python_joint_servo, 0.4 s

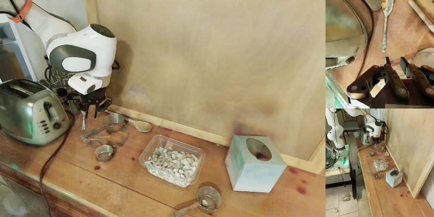R joints -26 3 9 -132 21 126 104, 480 -76 85, -2 34 -94, 72 -65 -25, 28. Camera 78 -567 528, 75 34 -57, 44 -90 4
arm.servo_j([-0.447, 0.060, 0.158, -2.305, 0.364, 2.199, 1.813])
arm.gripper.move(0.028)

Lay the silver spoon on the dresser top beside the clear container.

arm.servo_j([-0.421, 0.069, 0.183, -2.339, 0.411, 2.254, 1.879])
